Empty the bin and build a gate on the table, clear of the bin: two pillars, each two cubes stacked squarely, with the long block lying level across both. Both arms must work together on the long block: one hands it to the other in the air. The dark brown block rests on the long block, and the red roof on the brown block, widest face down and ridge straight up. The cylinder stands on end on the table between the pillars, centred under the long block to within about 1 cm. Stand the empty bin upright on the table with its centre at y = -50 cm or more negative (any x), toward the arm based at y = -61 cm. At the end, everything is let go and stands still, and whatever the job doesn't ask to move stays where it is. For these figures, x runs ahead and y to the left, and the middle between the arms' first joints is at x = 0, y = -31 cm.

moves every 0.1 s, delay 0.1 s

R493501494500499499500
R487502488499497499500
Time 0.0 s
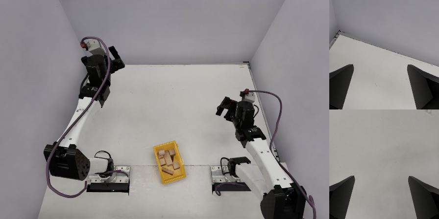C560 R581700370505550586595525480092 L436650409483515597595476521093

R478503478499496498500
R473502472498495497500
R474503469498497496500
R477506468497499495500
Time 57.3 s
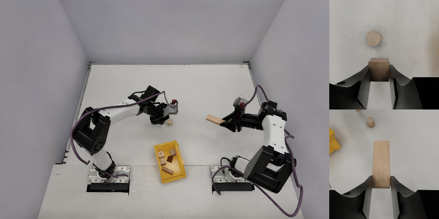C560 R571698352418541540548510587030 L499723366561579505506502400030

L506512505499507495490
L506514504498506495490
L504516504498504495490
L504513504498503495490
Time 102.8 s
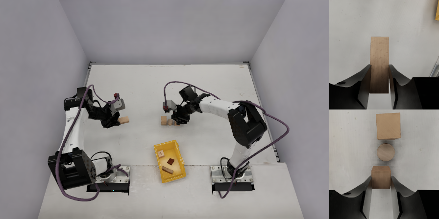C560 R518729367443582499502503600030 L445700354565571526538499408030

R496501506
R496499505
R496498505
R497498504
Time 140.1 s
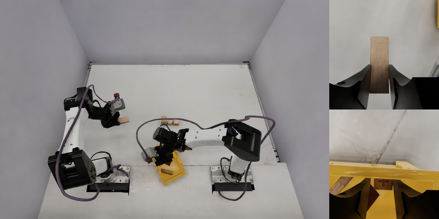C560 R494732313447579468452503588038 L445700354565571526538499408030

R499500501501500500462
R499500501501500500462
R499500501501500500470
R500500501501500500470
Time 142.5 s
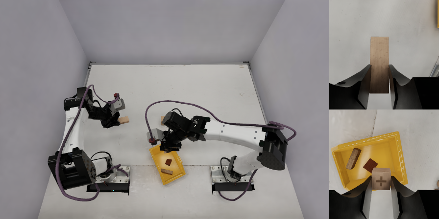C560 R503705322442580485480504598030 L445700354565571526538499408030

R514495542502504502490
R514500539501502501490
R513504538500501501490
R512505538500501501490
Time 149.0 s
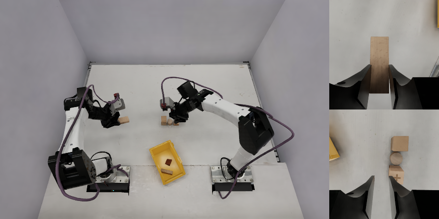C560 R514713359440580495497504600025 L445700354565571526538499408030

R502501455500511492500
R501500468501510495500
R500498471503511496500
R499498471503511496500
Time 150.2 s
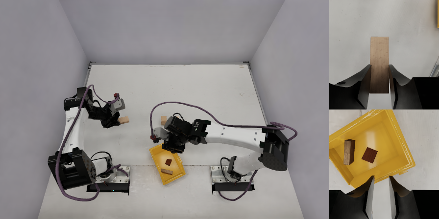C560 R510712320451587495505508600025 L445700354565571526538499408030

R501500464504513496500
R502500471503511497500
R504501473503513496500
R503501473503514496500
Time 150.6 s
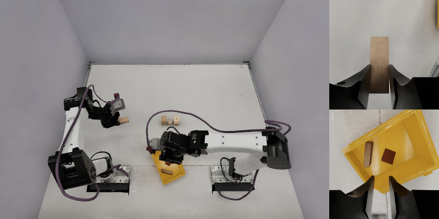C560 R508712308454589497509508599025 L445700354565571526538499408030

R501501467503513496500
R496509470503511496500
R492518482504512497500
R491516497504512499500
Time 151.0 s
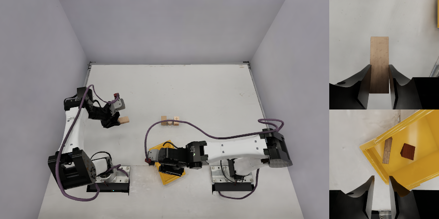C560 R509714296460591498513508599025 L445700354565571526538499408030

R489516506505510502500
R487514511505508505500
R488518513505507505500
R492522514505506503500
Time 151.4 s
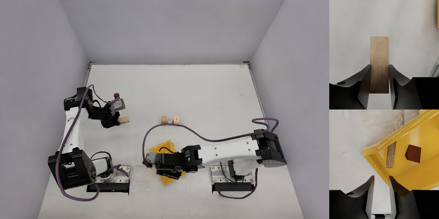C560 R507718295461592500517507598025 L445700354565571526538499408030

R493519514505506502500
R493513513505505503500
R492511512505505503500
R494511511505504503500
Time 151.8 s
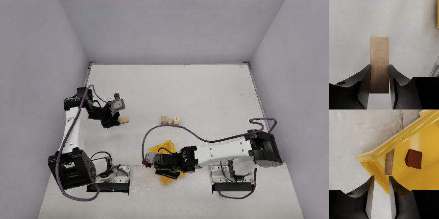C560 R506723296461592500519507598025 L445700354565571526538499408030

R495513512505504502500
R497514512505504502500
R497512511505504502500
R498509510505503502500
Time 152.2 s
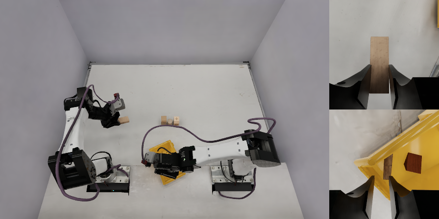C560 R505725297461592501520508598025 L445700354565571526538499408030

R497506509505503502500
R498505509505503502500
R499506509505503501500
R499506509505503501500
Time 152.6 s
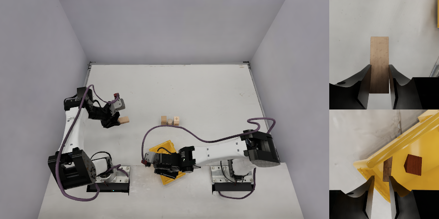C560 R505726297460592501520508598025 L445700354565571526538499408030

R500505508504503501500
R499503507503502501500
R499500504
R498499502
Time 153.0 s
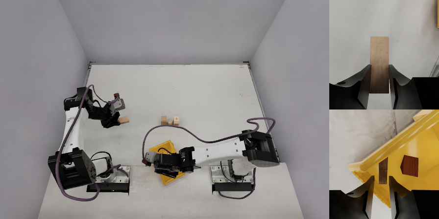C560 R505727299460592505522504598025 L445700354565571526538499408030

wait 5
R501500500
R500501501
R500502502
R499504502500500501500
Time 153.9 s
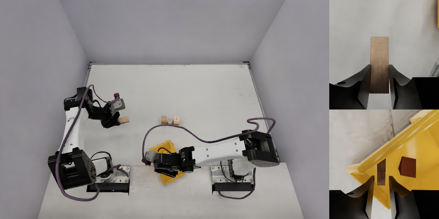C560 R504727300459591506522504597025 L445700354565571526538499408030

R499506501
R500508500
R499509499
R499510499
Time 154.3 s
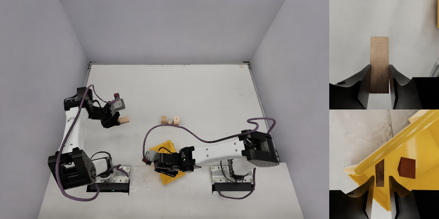C560 R505728300459591506523504597025 L445700354565571526538499408030

R498510499
R499510500
R498509500
R498506500
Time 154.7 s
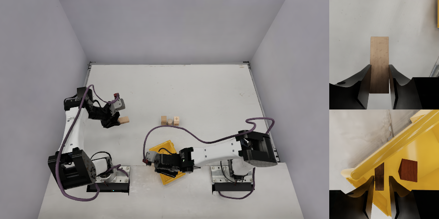C560 R505731300459591506523504597025 L445700354565571526538499408030

R498504500
R498502500
hold
hold
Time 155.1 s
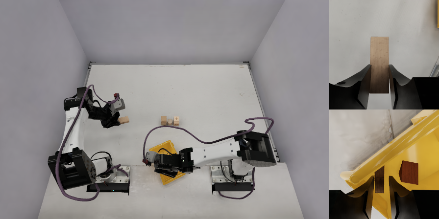C560 R504732300458591506523504597025 L445700354565571526538499408030

hold
hold
hold
hold
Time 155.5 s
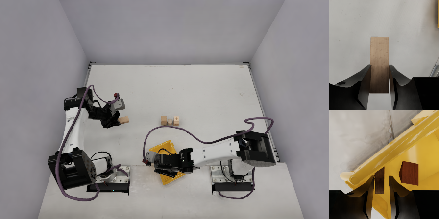C560 R504732300458591506523504597025 L445700354565571526538499408030

hold
hold
R501500499499500500475
R501500499499500500475
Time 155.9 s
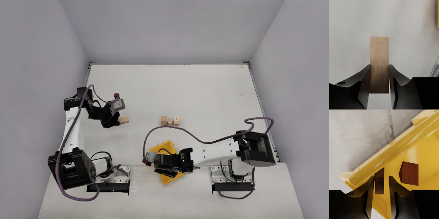C560 R504733300458591506522504597020 L445700354565571526538499408030

R500499499499500500484
R500499499499500500486
R500499499499500500486
R500499499500500500486
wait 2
R501497500 L509501502501502499490
R501495500 L518501503501505498490
R502491501 L531502506501508496490
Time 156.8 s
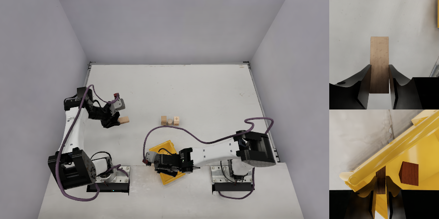C560 R504733300458591506523504597015 L446700354565571526538499407030

R502486501 L542503507501510494490
R503482501 L544504509501509493490
R502474500 L546504511501509492490
R500466500502499501490 L547503513501508491490
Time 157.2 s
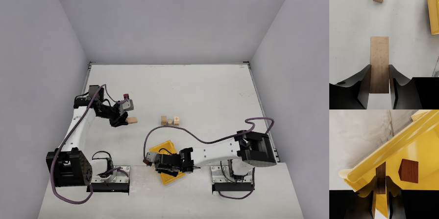C560 R506732300460592506523503597015 L457701355570569519527499404030

R496460500503499503490 L548502514501509490490
R496454501506499503490 L549501514502509490490
R499451503509499503490 L550501514502509490490
R501450503512498502490 L550499514503509490490
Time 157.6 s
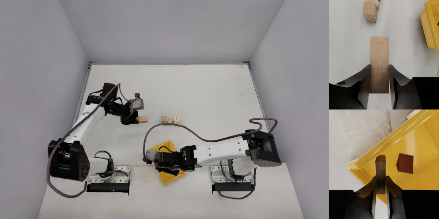C560 R505724300459591507522503597015 L470702357575565511516498401030

R503449505514498501490 L551499514503510490490
R505449507515498501490 L551498515503510489490
R507451510515499501490 L550496516504510489490
R517458520518499501490 L548496518505509490490
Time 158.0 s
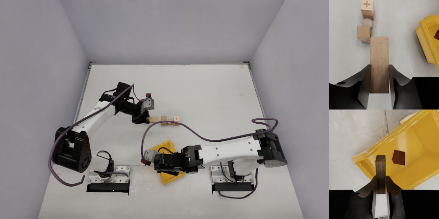C560 R505712300458590514520494598015 L484706359579561502506495400030

R526464530521499501490 L546497519506507490490
R526472531520499501490 L538497517505505491490
R530480535521498501490 L531500516504503493490
R535490539522498499490 L526501516504502494490
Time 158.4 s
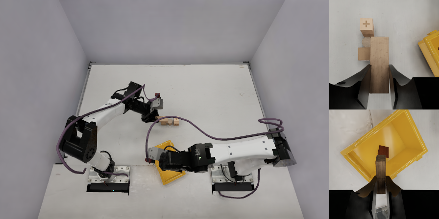C560 R509703305455586525518482597015 L494709361582557496499496400030

R539494543523498498490 L525503516505501495490
R537491545524498500490 L522502514505501495490
R533487546525498502490 L519501512505501496490
R530487545525497503490 L515500511504500496490
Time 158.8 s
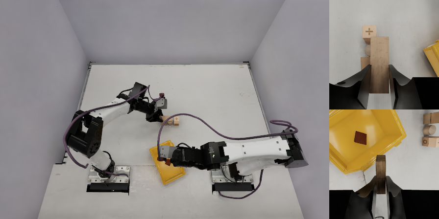C560 R521703314456582537514465593015 L499712364583555496497496400030

R528487545525497503490 L512499509503500497490
R528486545525497503490 L509498507503500497490
R527485544525497503490 L507497506503500498490
R527484544525497503490 L507496505503501498490
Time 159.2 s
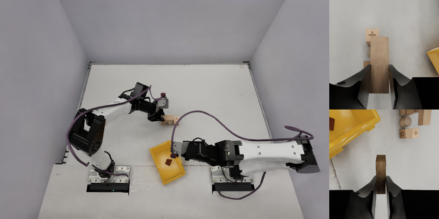C560 R532703326453573550511448585015 L501713365584554496498497400030

R527484543525497503490 L506497504503501498490
R527484543525496502490 L506497504503501498490
R525484539524496502490 L506497504503500498490
R519485533521494502490 L504497503
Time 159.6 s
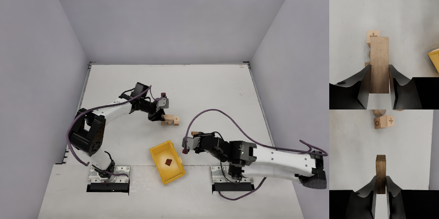C560 R544702338452560564512432573015 L502713366584554497497499400030

R511486527518492501490 L502498502
R505486521515492501490
R501488517513492501490
R497488511510492502490
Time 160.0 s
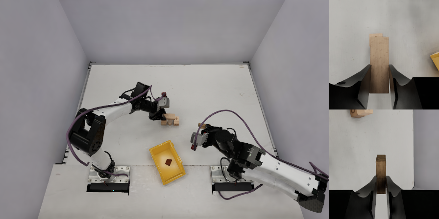C560 R552701347451550572512422562015 L503712367585553498497501400030

R496487509509493503490
R496487508508494503490
R498488509508495503490
R499490509507496503490
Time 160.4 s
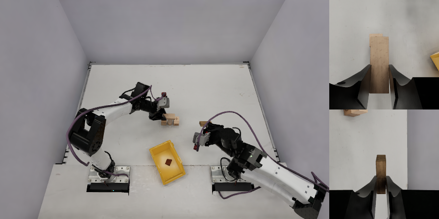C560 R553700349449546573509419557015 L503712367585553498497501400030

R499489509507496503490
R498489508507496504490
R496489506507496504490
R494489504506496504490
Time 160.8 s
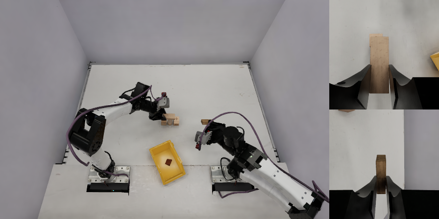C560 R555700351449543574509417555015 L503712367585553498497501400030

R493489502505497503490
R493489502504497503490
R494489502504498503490
R494489502504498504490
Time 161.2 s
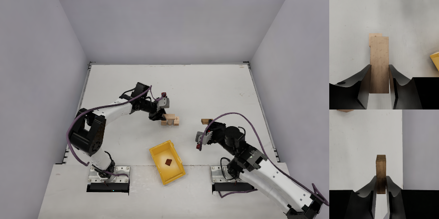C560 R555700352447542574508416554015 L503712366585553498497500400030

R495490502503499504490
R497493501502499503490
R498496501
R499498500
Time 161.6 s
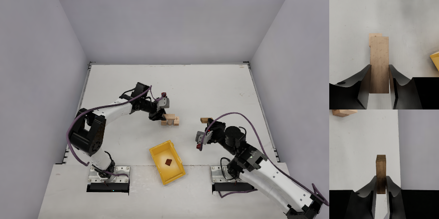C560 R554698352445539574509415551015 L503712366585553498497500400030

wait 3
L503501501
L505502503499501501490
L511504506
L517506509
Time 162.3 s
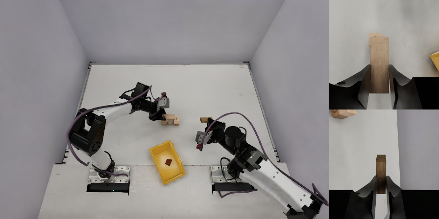C560 R554698352445538574510415551015 L503712366585553498497500400030

L519508511
L517509512501500501490
L512509513
L509508513504499500490
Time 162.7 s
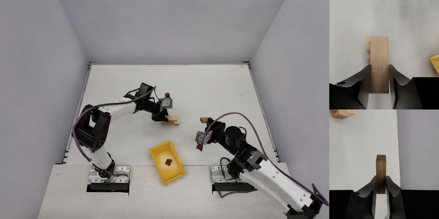C560 R554698352445538574510415551015 L506716366584554494496496400030

L508506512504499500490
L507507510504499500490
L506509509
L505508507
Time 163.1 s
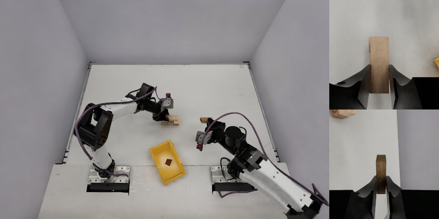C560 R554698352445538574510415551015 L507717368584554495496497400030

L503510506
L503511504
L503511504
L503511504
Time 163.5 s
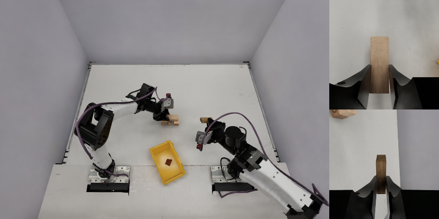C560 R554698352445538574510415551015 L508718368585553496496499400030

L503509504
L503507504
L502507504
L502507504
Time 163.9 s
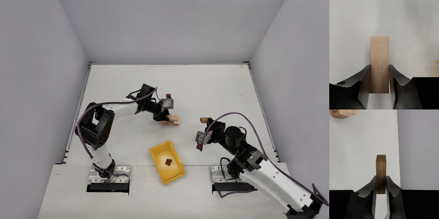C560 R554698352445538574510415551015 L508719369585553496496499400030

L502506503
L502504502
hold
hold
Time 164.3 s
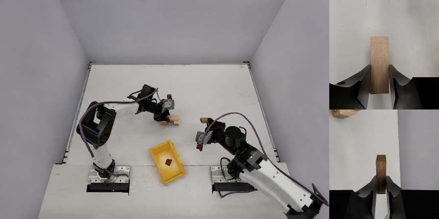C560 R554698352445539574509415551015 L508721369584554497497499400030

hold
hold
hold
L499500500499500500521
L500500500499500500521
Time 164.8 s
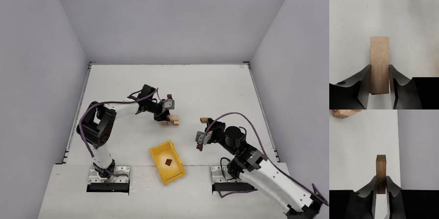C560 R554698352445539574509415551015 L509721370584554497497500400030

L499500500499500500520
L500499500
L500499500
hold
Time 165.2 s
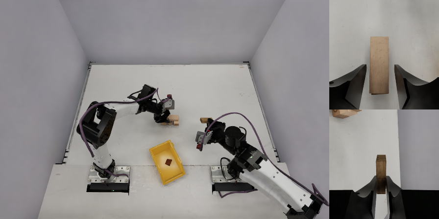C560 R554698352445539574509415551015 L509721370584554497497500400050

hold
R491498496502500500490 L500496500
R482498492504499499490 L500492500
R469497487507499499490 L500487500
R465495487510502499490 L500482501
R467494490512507501490 L500478500
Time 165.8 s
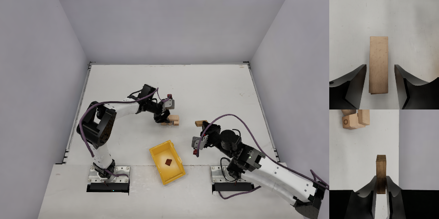C560 R545698347439539569502413550015 L508720369584555496497498400050

R483494498510511502490 L499480500
R486493500511512504490 L498473498
R483492498511511505490 L496466497502499499500
R473491492513509505490 L495458497
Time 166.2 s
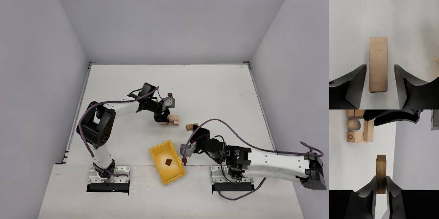C560 R535698343441536572497410543014 L508719369583556495497496400050

R477494492510506505490 L496462498502499498500
R478491493510507506490 L494461490500497500500
R476483494511507508490 L492462479496496503500
R467480489513505508490 L490459471494494504500
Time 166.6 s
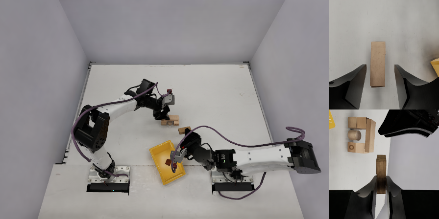C560 R526700339442532575494407535014 L507710368583555496498496400050

R468483495511504506490 L489454468494493505500
R476484504510505506490 L490454466494492505500
R484481512508505508490 L488457465492491507500
R490482511507505508490 L489470474493492506500
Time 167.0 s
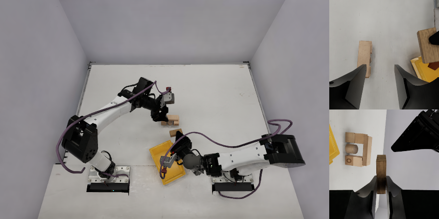C560 R515700337442526577493404527014 L505698359582558497503491400050

R495487513505504506490 L488473474493492506500
R499490512504503504490 L488476474493492506500
R500492512503503503490 L489476473493492506500
R499495510502501503490 L491474477496494505500
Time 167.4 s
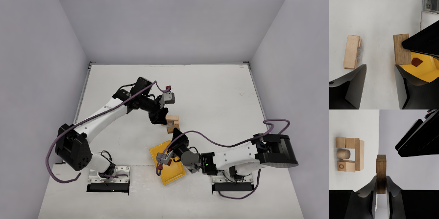C560 R513698340443521580497403524014 L503691352579562498510483402050

R498496505 L496484483498494503500
R498496502 L499496487498495503500
R499496500 L502505489499496503500
R500497500 L502508491499497502500
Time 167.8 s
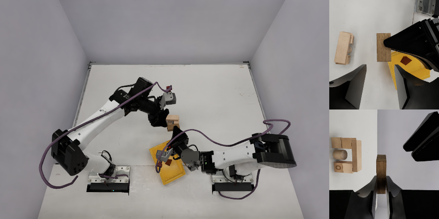C560 R512698342444520580499403523014 L503686346577564498515479403050

R500498500 L502508495501497501500
L503505500503498500500
L505503502504498499500
L506503502505499498500
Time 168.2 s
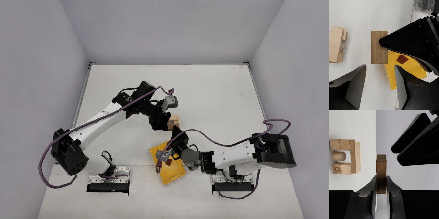C560 R512697342443518580500403522014 L504690344575566497517476404050

R502502500 L505503502504499498500
R502503500 L503501502504499499500
R502503500 L502498503504499499500
R502503500 L501497503504499499500
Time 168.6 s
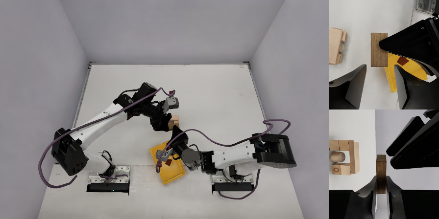C560 R512696342443518580501402522014 L505691344575566497517476404050

R502503500 L501497503504499498500
R502503500 L501497503504500498500
R502503500 L501497502504500499500
R502502500 L500497501503500499500
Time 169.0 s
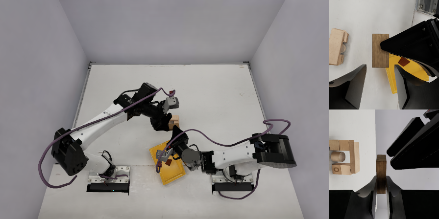C560 R512696342443518580500402522014 L505691344575566498518477404050

L500497500
L499498500
hold
hold
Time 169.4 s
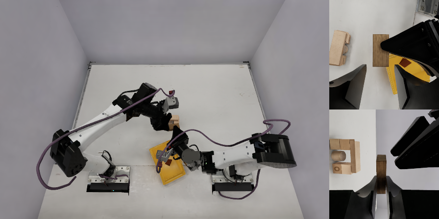C560 R512697342443518580500402522014 L505690345576565500518480404050

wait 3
L500503499
L501504498
L503508498
L505508498
L505507498
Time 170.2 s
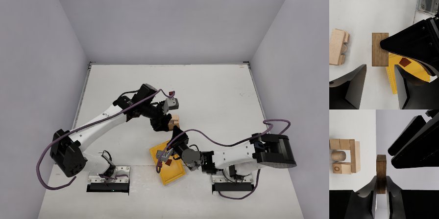C560 R512697342443518580500402522014 L505692344576565500517479404050

L506506499
L507506501
L507506501
L507507501
